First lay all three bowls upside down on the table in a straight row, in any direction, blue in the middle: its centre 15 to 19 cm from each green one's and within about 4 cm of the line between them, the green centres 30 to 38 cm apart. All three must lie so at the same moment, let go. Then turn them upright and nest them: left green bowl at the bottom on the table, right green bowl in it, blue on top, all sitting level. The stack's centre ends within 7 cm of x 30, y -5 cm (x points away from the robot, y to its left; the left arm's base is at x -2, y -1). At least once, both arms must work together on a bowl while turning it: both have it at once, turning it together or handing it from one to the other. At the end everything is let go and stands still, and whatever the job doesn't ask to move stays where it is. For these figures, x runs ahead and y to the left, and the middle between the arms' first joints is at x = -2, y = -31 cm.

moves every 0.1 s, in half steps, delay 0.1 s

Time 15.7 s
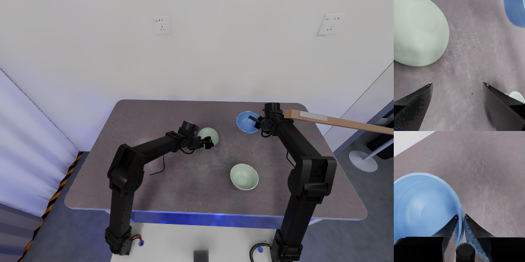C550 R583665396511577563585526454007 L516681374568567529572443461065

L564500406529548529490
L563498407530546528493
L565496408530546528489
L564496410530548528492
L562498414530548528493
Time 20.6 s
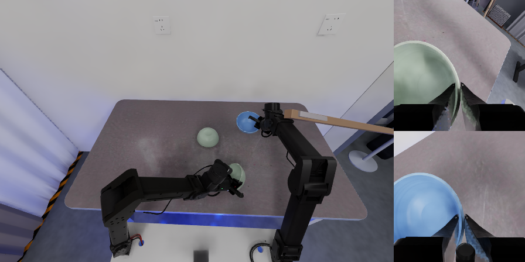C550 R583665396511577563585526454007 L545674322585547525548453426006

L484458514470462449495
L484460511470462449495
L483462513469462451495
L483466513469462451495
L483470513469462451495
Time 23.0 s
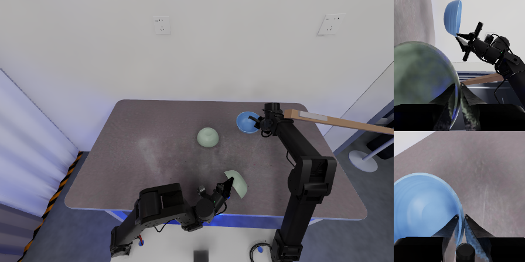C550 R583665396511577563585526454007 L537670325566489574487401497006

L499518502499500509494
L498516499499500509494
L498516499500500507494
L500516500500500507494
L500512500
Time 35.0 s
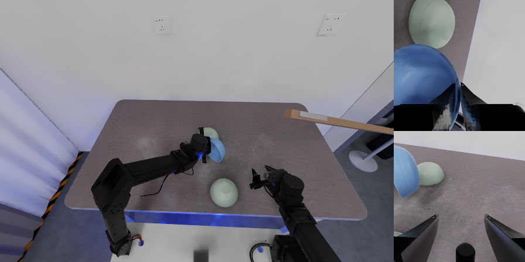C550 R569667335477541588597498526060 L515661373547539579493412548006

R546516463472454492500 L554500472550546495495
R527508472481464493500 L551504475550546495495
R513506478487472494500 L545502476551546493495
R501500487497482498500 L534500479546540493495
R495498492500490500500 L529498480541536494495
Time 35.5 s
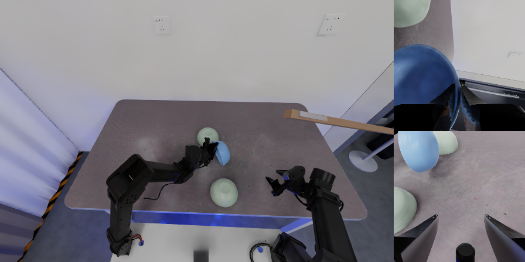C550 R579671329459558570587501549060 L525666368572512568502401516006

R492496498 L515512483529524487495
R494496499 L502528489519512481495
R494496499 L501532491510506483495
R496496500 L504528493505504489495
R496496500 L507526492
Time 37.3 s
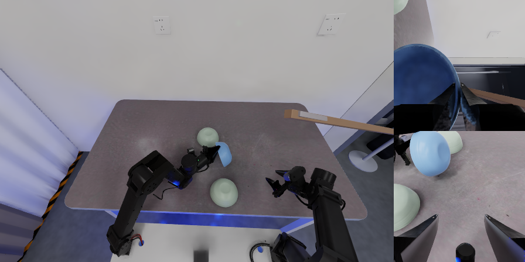C550 R579670329457558569585501552060 L527670367579489560489401496006

L505516496495504504495
L503514495495502504495
L503514495495502504495
L502514497495502504495
L502514497
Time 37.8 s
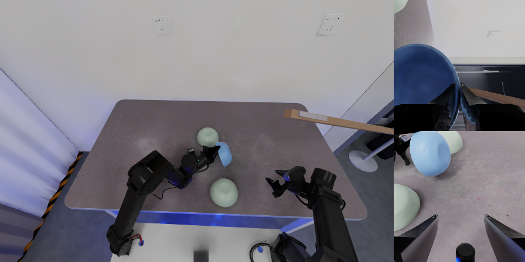C550 R579670329457558569585501552060 L527670367579489560489401497006

L503514495
L502514497
L502514497
L502512497
L502512497
L502514497
L496510495498502499495
L490504494499502495495
L485506493498502499514
L484512495
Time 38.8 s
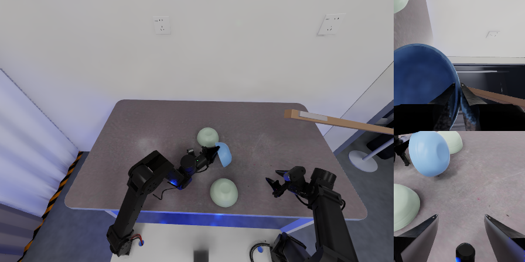C550 R579670329457558569585501552060 L526670366580488559487401497007

L476512497498500511500
L464504502500496512493
L460510504500494516500
L460512504502496515500
L466504514501496514516
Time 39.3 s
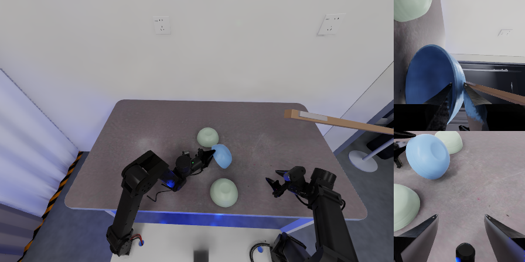C550 R579670329457558569585501552060 L520676363582500558498400504015

L471488525503496511515
L473468528509494505526
L469464528510490503518
L470466526510488506527
L473470528509488508518
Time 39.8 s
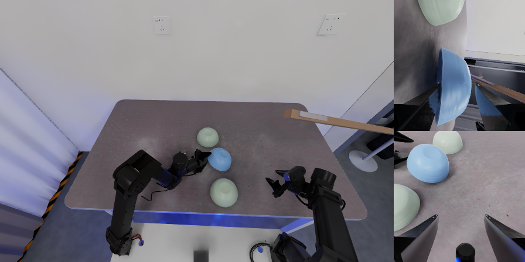C550 R579670329457558569585501552060 L515684362583519553513402515049

L480470530507490511527
L483470532504490512518
L486478534500490519517
L489482538500490523508
L491486539500490528500
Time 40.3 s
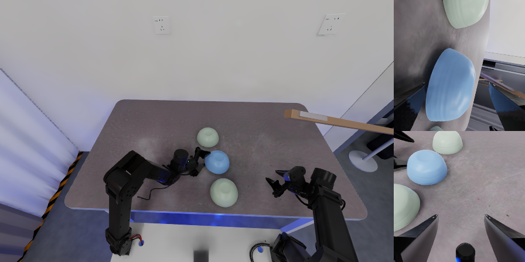C550 R579670329457558569585502552060 L512689361578540548529409528085

L491488539498490529500
L485484536502490524500
L477486530505490519500
L464470520512488512500
L456460515515488507500
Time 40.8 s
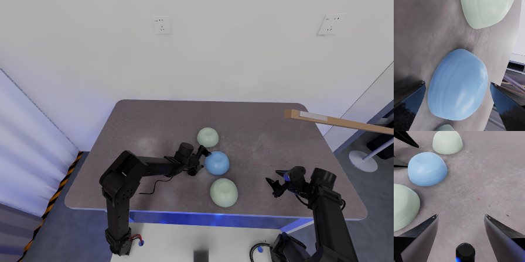C550 R579670329457558569585502552060 L511692361570559540547420538086

L464458520518488501500
L461436530520490498500
L451412534524490496500
L466416540525490494500
L492428544529492492500
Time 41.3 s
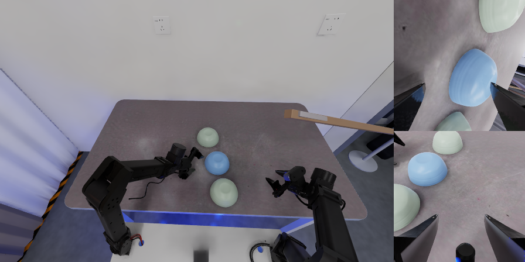C550 R579670329457558569585502552060 L500690356565566539550425543087

L504446544526494492500
L504444547529494492500
L506442548529492492500
L505442550529492492500
L505448543524494491500
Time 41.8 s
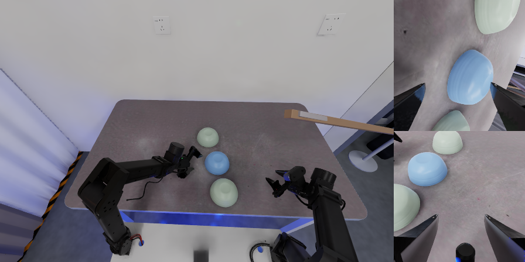C550 R579670329457558569585502552060 L500687357565564540550424541087

L506464529518496494500
L504478516510498495500
L502488508507498497500
L502492504
hold
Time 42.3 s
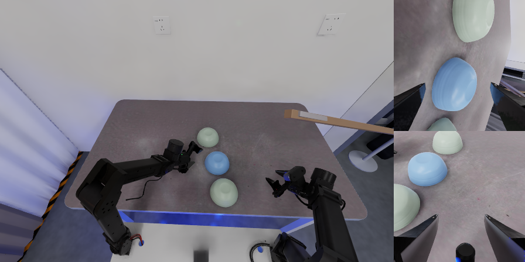C550 R579670329457558569585502552060 L500682361566558547547419535087

hold
hold
L500502504509508505500
L500502512518516509500
R487504522502490501500 L498502527532526513500
R473506544503482502500 L496500537543534514500
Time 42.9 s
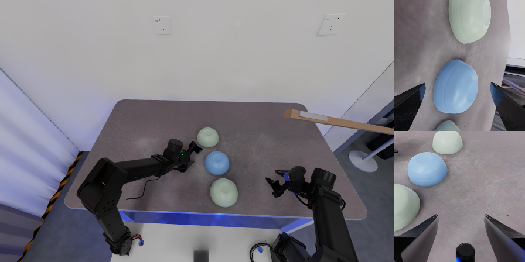C550 R578670329456558569585502553060 L500682363566557548551418526087

R459514576507472504500 L495500546548540517500
R449520595508468507500 L496500549550542518500
R446528605508468507500 L497504552551542519500
R446530605507472504500 L495506551551542519500
R446534605507474504500 L496510553550542518500
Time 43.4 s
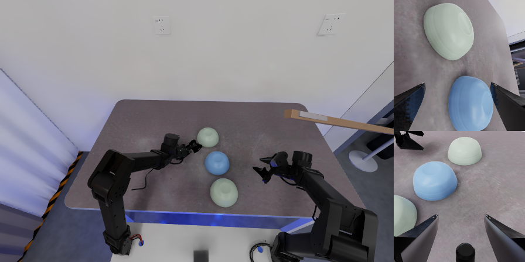C550 R567676348438554557570504572060 L498684375572550547564426482087

R445538602507474504500 L495512555550542518500
R444540600506474506500 L497518552550542518500
R443542598506472506500 L498522550550542518500
R442544596504472505500 L500526547550542518500
R441546593504472505500 L501530545550542518500
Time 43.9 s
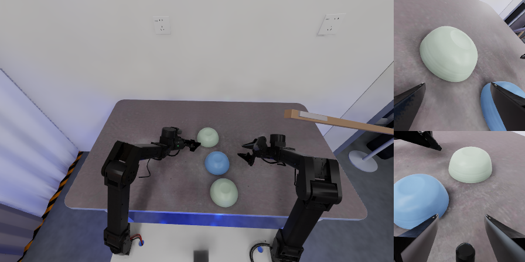C550 R554685373425549544552504585060 L496688388579545543561451438087

R437548588502472504500 L504536540547542519500
R435550587502470504500 L507540535547542519500
R439544573501472505500 L509540524541538518500
R446540558500472504500 L510538518536534515500
R461532537498478503500 L509528508524526510500
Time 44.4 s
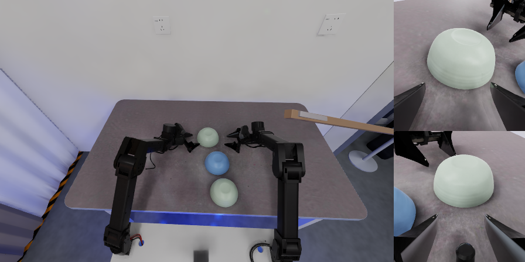C550 R539693396415544528532501595060 L497696398583543535544488411087

R471528520496484502500 L508522502517520506500
R487522506496492502500 L504514498508512502500
R497518498 L500508496500508500500
R500514496 L501506494
R502514497 L501506494
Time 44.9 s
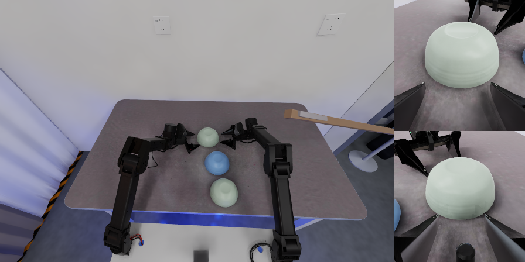C550 R534695401412542521523501597060 L499699400584543532535501406087

R502514497 L500508493
R502514497 L500506493
R501512498 L500504496
R501508498
hold
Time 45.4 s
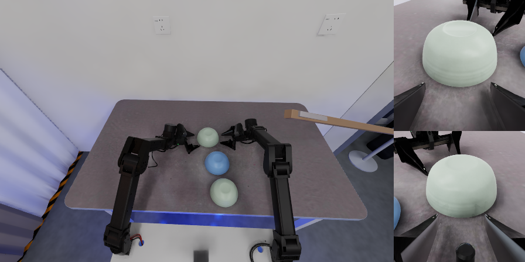C550 R534697400412542520523502597060 L499700399585543530534499406087

hold
hold
R477506507 L526504492
R456512515 L554508484
R453510516 L556506485
R465504511 L538504491
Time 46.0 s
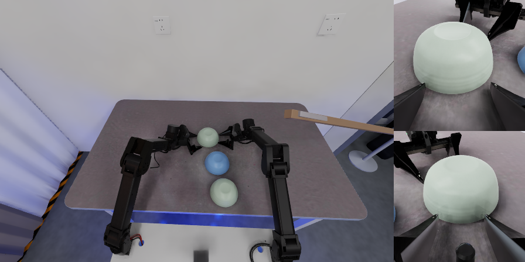C550 R531698402411542520523502597060 L503700399585543531534499406087

R472504504 L532502482498504499500
R472504500 L532500478501508498500
R473504498 L533498473504514500500
R473504498 L534494471509518501500
R473504498 L533490469520524505500
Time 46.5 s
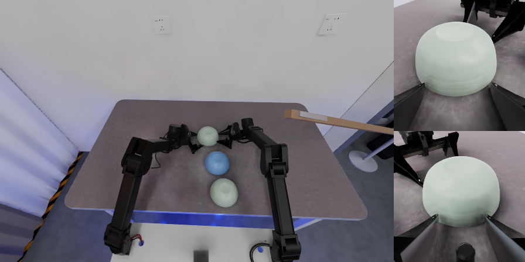C550 R530698404412542521525502597061 L503700401582544535538502408088

R472502497 L533488469530528509500
R473502495 L534484467538534511500
R473502495 L535482465539536512500
R471500494 L536482463539538512500
R469500493 L539482463538538511500
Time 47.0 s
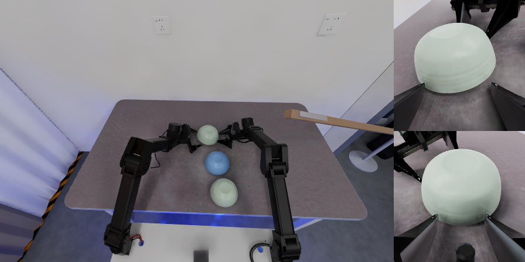C550 R530698404412542522525502597061 L502697402581545538527529408088

R469500493 L539484463538540511500
R469500493 L539488463538540511500
R469500493 L541492464539540509500
R467500492 L541496464539540509500
R467498492 L543494468539538505494
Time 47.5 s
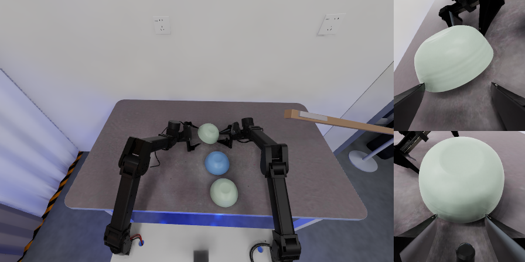C550 R530698404412543522526502597062 L503693403582543539508558419088

R467496492500494500500 L545492469538538502494
R470494491502494501500 L551482470538536500480
R470492491501494503500 L555470470537536497482
R470488491501494503500 L563462470536534494473
R474486493502494504500 L566464472536530494481
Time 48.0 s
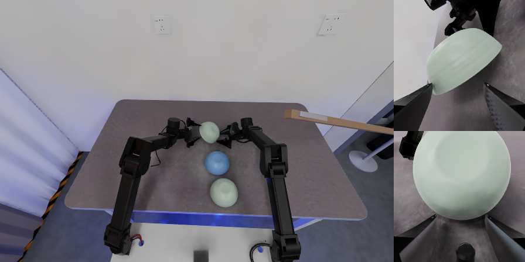C550 R529699404413545522526503597062 L506684407586531540495584445064

R480482495502494504500 L561472474536526494472
R484478495503494507500 L551480477534522495481
R488476497503494507500 L538488483533516496475
R491474499503496507500 L532492486534512497483
R497474501506496506500 L526492488535508496480
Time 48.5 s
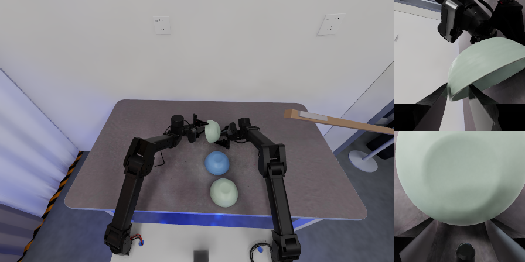C550 R526699403413546520524504597062 L516672406593513535494598480023

R501474503506498506500 L523492488534506495488
R502474504506498506500 L516502489520504498488
R508476507505500503500 L511510490504502500493
R511476509505500503500 L508516491496502502495
R511478509505502503500 L508516491495502501495
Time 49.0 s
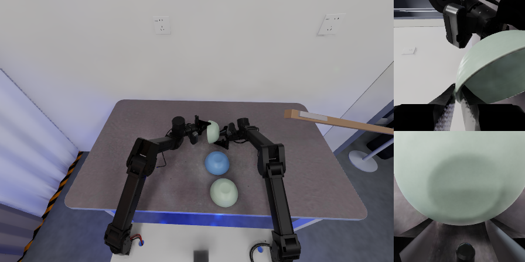C550 R525698402412545518522505597062 L518669406594502535497600501005

R511478509505502503500 L505518491493502503495
R506482506505500503500 L494516482493502515495
R506482506 L483510473497502528495
R506484506 L461508456497502547495
R506490506 L442508441499502560495
